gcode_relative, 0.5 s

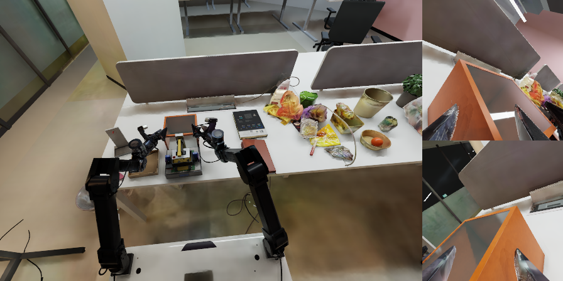R 595 -28 152, 83 55 2, 46 -68 -57, 63. L 590 168 149, 84 -54 6, -46 -65 60, 64. Camera -89 -68 831, 64 -3 -77, -9 -100 -3

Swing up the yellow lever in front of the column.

T1 G91 G1 X-18.1 Y-16.2 Z10.3 A-0.1 B-0.2 C2.2 S40.1
T2 G91 G1 X-20.8 Y13.6 Z15.5 A1.5 B0.2 C0.9 S22.2
